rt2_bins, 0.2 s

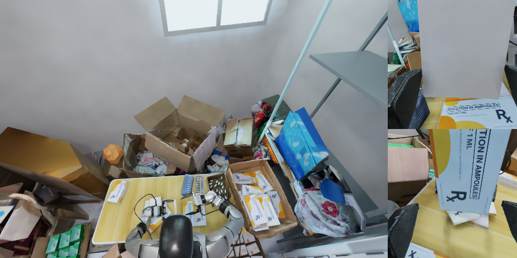R 214 3 157, -21 97 -14, 95 24 22, 81. L 215 67 132, 5 -98 18, -97 -9 -22, 75. Camera -49 -63 1125, 67 -3 -74, -7 -100 -3

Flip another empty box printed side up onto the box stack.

0 128 128 129 131 131 125 0 127 126 129 123 129 129 53
